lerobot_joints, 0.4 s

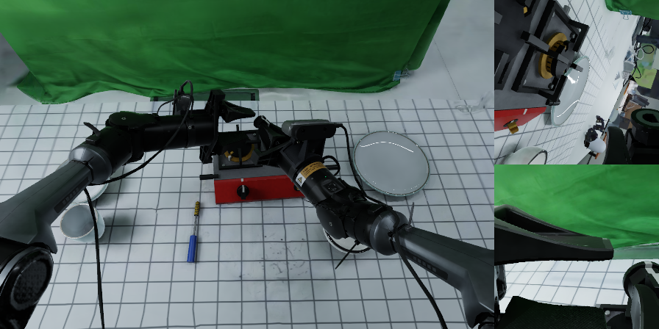R joints 33 108 -56 -1 -40 21, 446 -17 176, 84 50 -22, 39 -83 -39, 9. L joints -13 113 -79 -84 45 3, 455 29 180, 39 -84 -39, 41 -22 89, 46. Camera 89 18 676, 49 1 -87, 1 -100 0
{"right_j1.pos": 33.3, "right_j2.pos": 108.2, "right_j3.pos": -56.3, "right_j4.pos": -0.6, "right_j5.pos": -40.4, "right_j6.pos": 21.2, "right_grip.pos": 9, "left_j1.pos": -13.0, "left_j2.pos": 112.6, "left_j3.pos": -78.5, "left_j4.pos": -84.1, "left_j5.pos": 45.4, "left_j6.pos": 3.4, "left_grip.pos": 46}

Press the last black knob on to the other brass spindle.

{"right_j1.pos": 33.4, "right_j2.pos": 108.0, "right_j3.pos": -56.1, "right_j4.pos": -0.5, "right_j5.pos": -40.0, "right_j6.pos": 21.6, "right_grip.pos": 0, "left_j1.pos": -12.0, "left_j2.pos": 111.1, "left_j3.pos": -77.8, "left_j4.pos": -82.1, "left_j5.pos": 46.6, "left_j6.pos": 3.4, "left_grip.pos": 46}
